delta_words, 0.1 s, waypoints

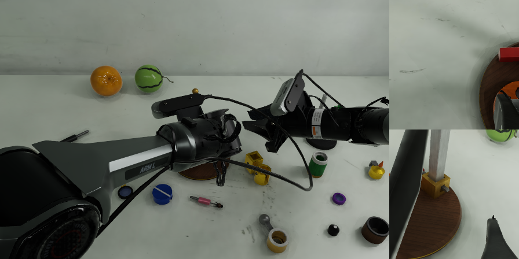R 126 450 526, -78 38 50, 47 -18 87, 25. L -19 475 457, -24 76 60, 93 1 36, 12. Camera 527, 1 67 74, 100 -1 0

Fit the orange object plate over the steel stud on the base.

R right 0 tipright 1 close 1 L down 6 tipaway 0 close 12
